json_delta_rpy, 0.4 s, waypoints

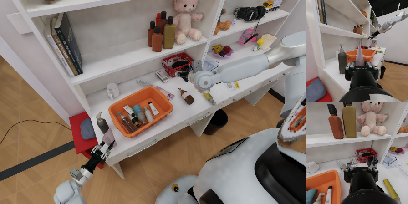R 611 -319 267, 81 -30 -50, -35 -94 0, 79. L 495 274 109, 50 -86 -9, -87 -50 0, 40. Camera 86 246 895, 51 -33 -79, -55 -84 0

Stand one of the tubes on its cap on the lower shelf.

{"right": {"position": {"x": -0.2, "y": 0.2, "z": 0.0}, "grip": 0.79}, "left": {"position": {"x": 74.3, "y": -52.9, "z": 106.0}, "rotation": {"roll": 1.9, "pitch": -10.2, "yaw": -0.1}, "grip": 0.00}}
